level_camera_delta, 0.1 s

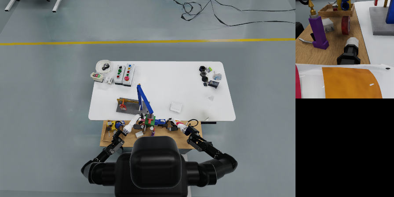R 138 1209 360, -93 37 -4, -1 7 100, 32, tips -71 110 181, -80 171 201, -69 120 144, -87 119 134, -108 124 126. L -3 1079 347, 97 -16 -18, 18 -2 98, 64, tips -1 129 174, 1 212 182, 17 144 132, 32 153 122, 53 161 116. Camera 1237, 0 90 44, 100 1 0

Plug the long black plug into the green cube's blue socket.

R499501500500500500477t500502500i500496500 L500500500500500500485t500499500i500500500
